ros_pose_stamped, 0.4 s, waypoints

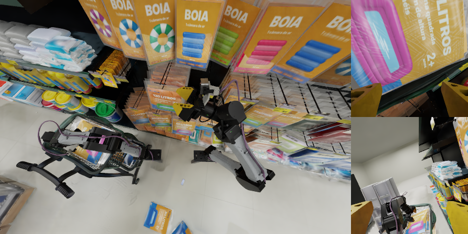R 140 6 1402, 22 93 31, 93 -10 -35, 87. L 86 626 998, 32 27 -91, 50 77 41, 72. Camera -90 7 1731, 43 2 -90, 3 -100 -1
right_pose: {position: {x: 0.1402, y: 0.0058, z: 1.4021}, orientation: {x: -0.521, y: -0.272, z: -0.528, w: 0.613}}
right_gripper: {position: 0.0870}
left_pose: {position: {x: 0.0865, y: 0.6264, z: 0.9983}, orientation: {x: 0.289, y: 0.933, z: 0.182, w: 0.114}}
left_gripper: {position: 0.0721}

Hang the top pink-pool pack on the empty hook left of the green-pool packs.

right_gripper: {position: 0.0876}
left_pose: {position: {x: 0.0741, y: 0.5699, z: 1.0140}, orientation: {x: 0.047, y: 0.978, z: 0.131, w: 0.154}}
left_gripper: {position: 0.0916}
